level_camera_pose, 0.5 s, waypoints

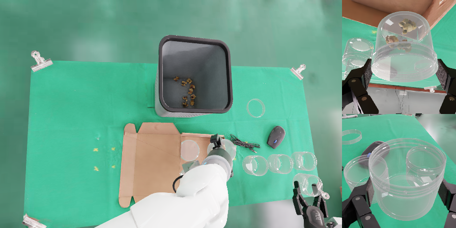R 707 757 -121, 13 31 94, 99 2 -14, 79. L 340 703 5, 51 84 19, -36 0 93, 83. Camera 850, 21 96 18, 98 -21 0
R677689220513531594599502486079 L585676251551584519464500593083

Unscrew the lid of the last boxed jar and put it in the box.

R678701219515532594599500484062 L585676251551584519464500593066
